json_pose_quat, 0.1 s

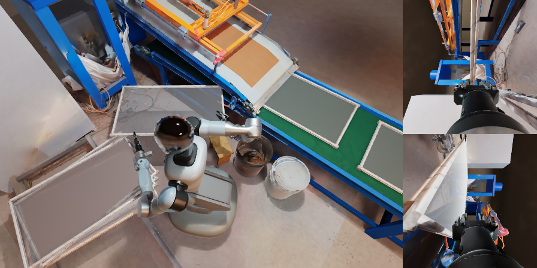R -114 -575 607, 81 -59 -3, 3 0 100, 47. L 508 -319 526, 53 -85 0, 0 0 -100, 27. Camera -175 440 1947, 10 -51 -85, -98 -18 0
{"right": {"position": [-0.114, -0.575, 0.607], "rotation": [0.624, 0.637, 0.329, 0.311], "gripper": 0.047}, "left": {"position": [0.508, -0.319, 0.526], "rotation": [0.195, -0.197, 0.680, -0.679], "gripper": 0.027}}

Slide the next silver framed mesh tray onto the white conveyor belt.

{"right": {"position": [-0.049, -0.535, 0.623], "rotation": [0.622, 0.623, 0.337, 0.334], "gripper": 0.060}, "left": {"rotation": [0.194, -0.197, 0.680, -0.679], "gripper": 0.000}}
